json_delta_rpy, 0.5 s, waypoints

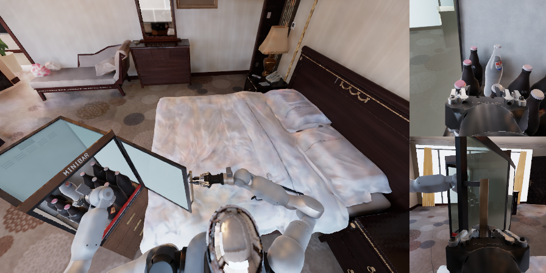R 388 151 419, -2 99 -14, 100 2 0, 17. L 312 811 346, 20 82 -53, 97 -23 1, 56. Camera -68 73 1261, 70 0 -72, 1 -100 1

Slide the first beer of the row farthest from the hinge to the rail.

{"right": {"position": {"x": 2.8, "y": -1.9, "z": 1.0}, "rotation": {"roll": 0.0, "pitch": -0.2, "yaw": -0.4}, "grip": 0.00}, "left": {"position": {"x": -51.1, "y": 5.5, "z": -7.3}, "rotation": {"roll": -0.3, "pitch": 0.5, "yaw": 8.1}, "grip": 0.56}}
